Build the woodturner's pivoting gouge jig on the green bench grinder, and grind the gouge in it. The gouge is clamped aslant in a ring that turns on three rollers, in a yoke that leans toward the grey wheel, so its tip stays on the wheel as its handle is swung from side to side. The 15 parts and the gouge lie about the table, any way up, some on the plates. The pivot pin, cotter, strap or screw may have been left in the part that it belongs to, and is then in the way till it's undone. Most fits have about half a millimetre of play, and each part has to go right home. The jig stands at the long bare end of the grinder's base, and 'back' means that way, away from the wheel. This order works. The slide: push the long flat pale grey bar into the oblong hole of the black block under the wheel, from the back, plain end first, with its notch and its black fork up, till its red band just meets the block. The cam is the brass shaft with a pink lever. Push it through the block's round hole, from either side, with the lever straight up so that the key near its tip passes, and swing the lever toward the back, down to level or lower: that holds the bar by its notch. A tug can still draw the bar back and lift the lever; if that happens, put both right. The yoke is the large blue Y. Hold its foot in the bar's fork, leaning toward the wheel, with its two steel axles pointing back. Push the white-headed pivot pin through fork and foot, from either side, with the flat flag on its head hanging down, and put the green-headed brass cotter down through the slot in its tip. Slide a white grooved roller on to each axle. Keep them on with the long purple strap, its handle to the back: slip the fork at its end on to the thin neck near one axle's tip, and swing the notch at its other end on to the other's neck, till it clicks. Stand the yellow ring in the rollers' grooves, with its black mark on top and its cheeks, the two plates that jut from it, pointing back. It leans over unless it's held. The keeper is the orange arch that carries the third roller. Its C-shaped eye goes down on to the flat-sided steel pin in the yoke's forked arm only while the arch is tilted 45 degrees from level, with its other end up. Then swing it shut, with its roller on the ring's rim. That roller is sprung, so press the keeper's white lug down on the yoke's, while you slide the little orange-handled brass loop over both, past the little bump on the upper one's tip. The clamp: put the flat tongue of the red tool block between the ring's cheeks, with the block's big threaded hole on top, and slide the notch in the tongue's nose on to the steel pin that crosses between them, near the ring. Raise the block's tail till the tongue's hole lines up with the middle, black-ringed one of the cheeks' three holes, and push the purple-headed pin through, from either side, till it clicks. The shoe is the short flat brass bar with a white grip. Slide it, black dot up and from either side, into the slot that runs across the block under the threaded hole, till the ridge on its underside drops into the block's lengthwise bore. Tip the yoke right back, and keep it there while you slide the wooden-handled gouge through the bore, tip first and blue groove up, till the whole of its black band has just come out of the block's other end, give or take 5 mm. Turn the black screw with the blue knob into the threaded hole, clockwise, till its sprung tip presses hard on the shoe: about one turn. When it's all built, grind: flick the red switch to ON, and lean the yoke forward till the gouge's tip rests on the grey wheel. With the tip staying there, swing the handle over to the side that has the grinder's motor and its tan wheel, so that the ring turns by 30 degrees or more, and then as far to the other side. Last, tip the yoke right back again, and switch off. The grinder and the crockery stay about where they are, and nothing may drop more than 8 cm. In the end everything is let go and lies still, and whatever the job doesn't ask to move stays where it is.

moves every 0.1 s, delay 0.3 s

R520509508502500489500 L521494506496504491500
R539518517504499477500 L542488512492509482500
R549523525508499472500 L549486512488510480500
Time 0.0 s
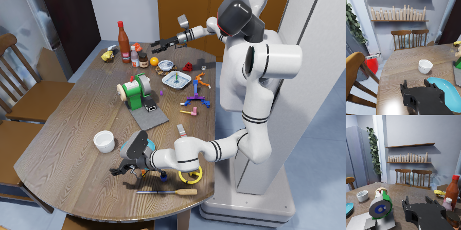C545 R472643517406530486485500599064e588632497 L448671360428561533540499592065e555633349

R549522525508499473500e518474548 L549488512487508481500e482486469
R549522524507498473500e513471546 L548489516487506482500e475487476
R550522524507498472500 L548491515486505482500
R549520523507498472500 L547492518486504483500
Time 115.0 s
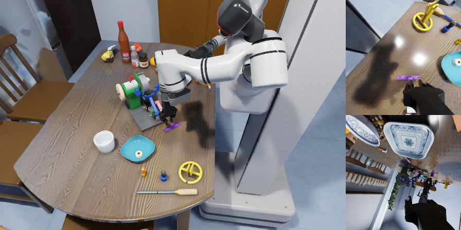C545 R518657505423519439564526428045e605610521 L491689425501600494415498448031e499593379

R532530543499524479500 L463498457504507503500
R533530543499525480500 L465500457504510502500
R534531543499526481500 L468503457504512501500
R533530542499527483500 L468505458505514500500
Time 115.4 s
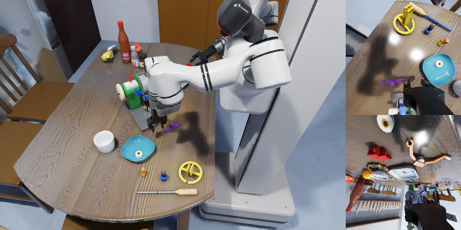C545 R531671525417547469537505407045e619601515 L475687408495600502409496459044e497590360

R533529542499528485500 L474506464504513499500
R533530542499528486500 L479506470503510499500
R529527537500525488500 L488504482503508499500
R525522532501522491500 L492503486502505499500
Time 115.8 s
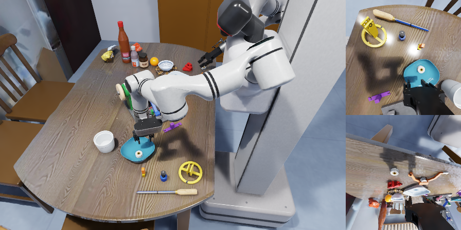C545 R544684542424565499499498400045e626595510 L463689392496600508402498480044e499590349

R518515522501516494500 L496502494
R512510514500511496500 L499501499
R505504506500505499500 L501500503
R502501503
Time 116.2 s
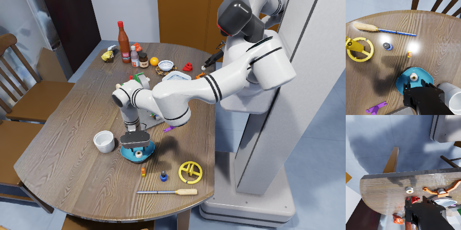C545 R552691554434573519472499404045e628594508 L460690387498599510401499487044e500591347

hold
hold
hold
hold
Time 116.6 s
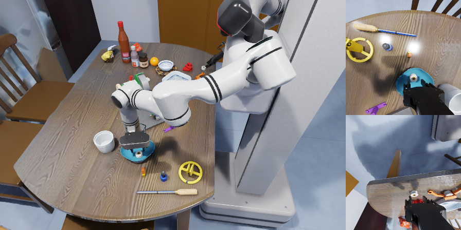C545 R553692555436574521468500405045e628594507 L461690387498599510401499487044e500591347

hold
R498502501 L500502500
R497504502 L500505500
R495505502 L500506501
R495505501 L501507500
R494505501 L500508499
R494505501 L500508499
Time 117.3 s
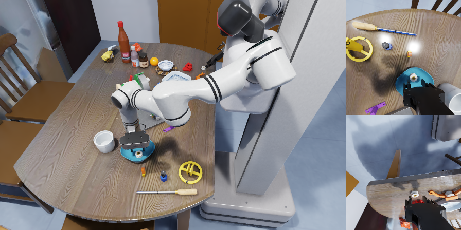C545 R553694556436574522468500405045e627595508 L460691388498599511401499487044e500592348

R494505501 L501508499
R495506501 L501508499
R495506501 L501508499
R495505501 L500507500
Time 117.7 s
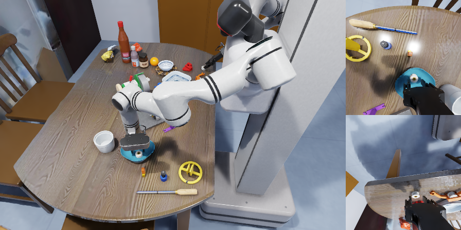C545 R551696557436574522468500405045e625597509 L460694389498599511401499487044e500593349

R494505501 L501507500
R495505501 L501507499
R495505500 L501507499
R496504500 L500506498
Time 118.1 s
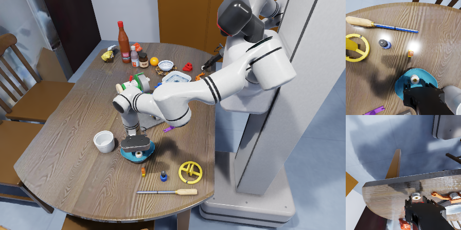C545 R549698557436574522468500405045e624599510 L460697389498599511401499487044e500595350

R497502500 L500504499
R498501500 L500502499
hold
hold
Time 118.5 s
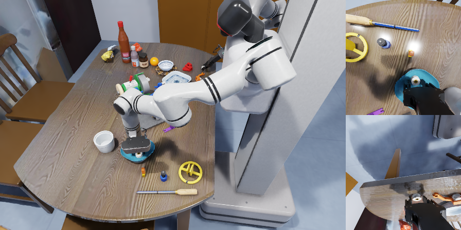C545 R548699557436574522468500405045e623600510 L460698389498599511401499487044e501596351

R499501500501499500460 L500500499500500500460
R499501500501499500460 L500500499500500500460
R499500500500500500469 L500500499500500500469
R499500500500500500472 L500500499500500500472
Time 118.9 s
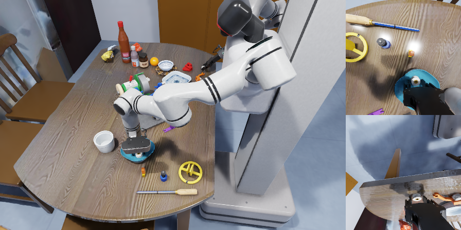C545 R548699557436574522468500405032e623600510 L460698389498599511401499487032e501596351

R499500500500500500472 L500500499500500500472
R499500500500500500472 L500500499500500500472
R499500500
R499500499
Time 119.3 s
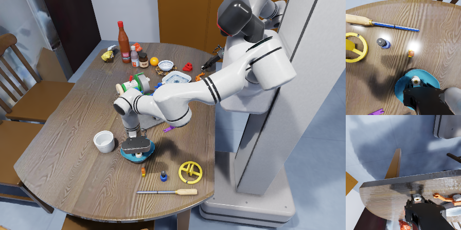C545 R548699558436574522468500405029e623600510 L460698389498599511401499487029e501596351

R500500499
R500500499
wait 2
R500491500 L500489500
R499482501499500501490 L500478500
R501482503499500501490 L499473502501501501490
R501486504498500501490 L498473506502502503490
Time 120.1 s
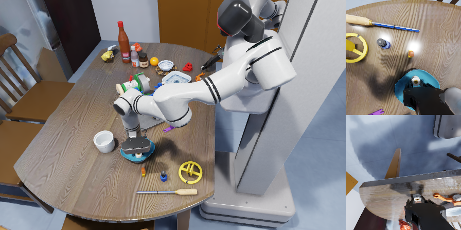C545 R547697557435573521468499405029e624599511 L461696389498599511401500487029e500594349

R500491503498500502490 L499477516505507507490
R499494503498500502490 L498480523508511511490
R500499501 L499484531511517516490
R499499501 L498486535512522520490
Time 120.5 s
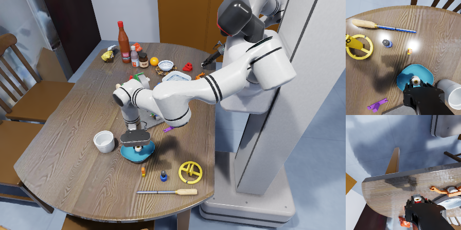C545 R547692558434572520468497405029e625596512 L461687393494599515400495492029e501590344

R499499502 L500490535511525523490
R499499501 L501492533509526525490
L503493531507527526490
L502492531506526527490
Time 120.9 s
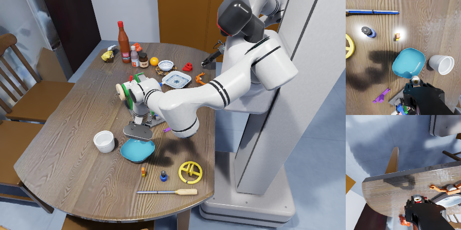C545 R547692558434572519468495405029e625595512 L460681408476590536407467519029e506591335

L503493531505525528490e523529491
L505492531504524530490
L505492530503522531490
L506492531502521532490
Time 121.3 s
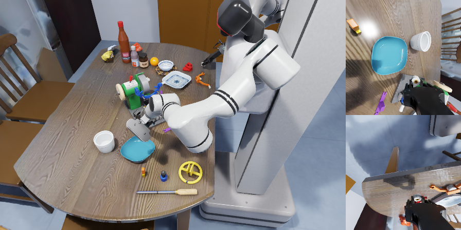C545 R547692558433572519468495405029e625595512 L461677421461573555442433547029e514599330

L506493529502519533490
L507492528502518533490
L508494525502518533490
L509494524502518533490
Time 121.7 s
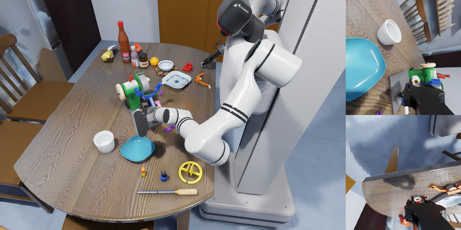C545 R547692558433572519468495405029e625595512 L462673433451550571496417555029e525612331

L509496519502515528490
L509495517503513524490
L506497511502510517490
L505497509502507511490
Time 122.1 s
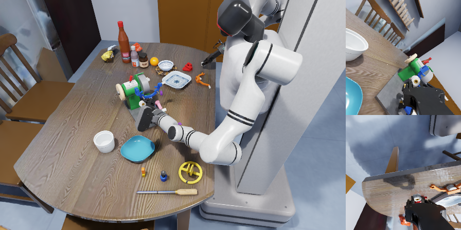C545 R547692558433572519468495405029e625595512 L465671441452526584547427549029e533622337

L503498505501504506490
L502499504e494498502
L501499502e495497500
hold
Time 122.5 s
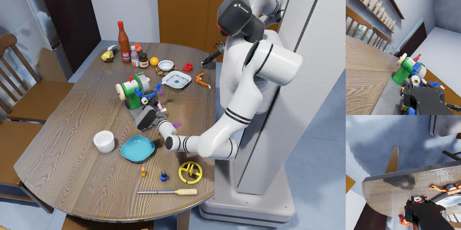C545 R547692558433572519468495405029e625595512 L467671444458516589565437542029e532624342

hold
hold
hold
L500501502
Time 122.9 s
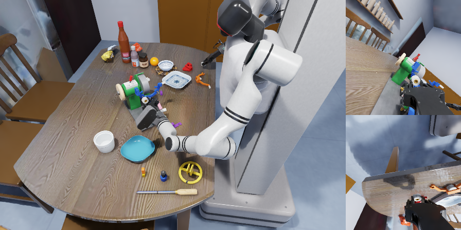C545 R547692558433572519468495405029e625595512 L467670444458516589565437542029e531624342

L501501503499501499490
L501501503
hold
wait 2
L498502501
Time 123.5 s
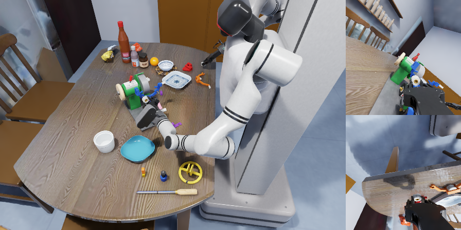C545 R547692558433572519468495405029e625595512 L467670445459516590565436542029e530623342

L496502504
L498500504
L498498506
L497499506e490496503
L497500505e489494502
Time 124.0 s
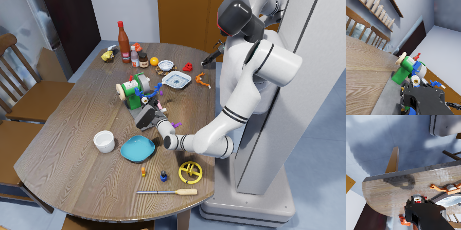C545 R547692558433572519468495405029e625595512 L466671446459517589565437542029e528623343

L497500504
L497500505
L498500505
L497500506
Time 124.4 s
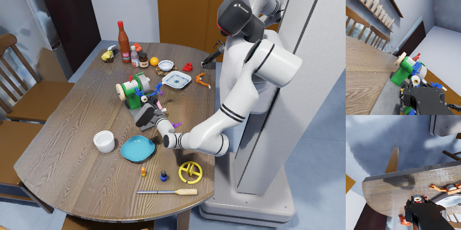C545 R547692558433572519468495405029e625595512 L465671448459517589565436542029e526623345

L496500506e492497505
L498500505e492496503
L498499503
L498500503
